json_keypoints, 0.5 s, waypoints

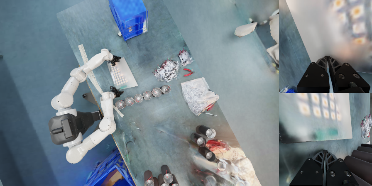R 414 163 19, 59 8 -81, 81 -12 58, 0. L 489 535 23, 37 -5 -93, -90 23 -37, 0. Camera 573 30 1333, 2 5 -100, 95 -32 0
{"right": {"points": [343.6, 154.0, 116.3, 405.7, 164.3, 13.7, 421.9, 162.0, 25.2]}, "left": {"points": [444.6, 540.3, 134.6, 479.5, 537.1, 19.4, 497.6, 532.5, 26.8]}}

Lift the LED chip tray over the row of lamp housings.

{"right": {"points": [343.4, 154.0, 116.2, 405.5, 164.4, 13.6, 421.7, 162.1, 25.1]}, "left": {"points": [446.9, 530.2, 132.3, 476.4, 516.8, 16.3, 494.6, 512.1, 23.2]}}
